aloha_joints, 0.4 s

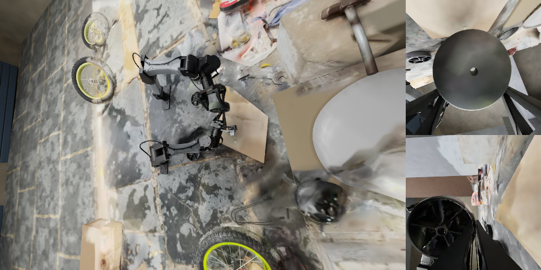R joints 16 136 79 60 -56 93, 504 36 125, 32 95 3, -1 3 -100, 8. L joints -5 124 109 -40 63 -105, 489 53 210, 18 -91 -37, 93 3 38, 97. Camera 734 -173 842, -44 11 -89, 90 1 -44
[-0.091, 2.159, 1.909, -0.706, 1.098, -1.825, 0.99, 0.272, 2.377, 1.381, 1.045, -0.975, 1.628, 0.08]

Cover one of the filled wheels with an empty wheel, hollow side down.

[-0.089, 2.156, 1.905, -0.700, 1.109, -1.820, 0.58, 0.272, 2.370, 1.375, 1.047, -0.969, 1.626, 0.00]
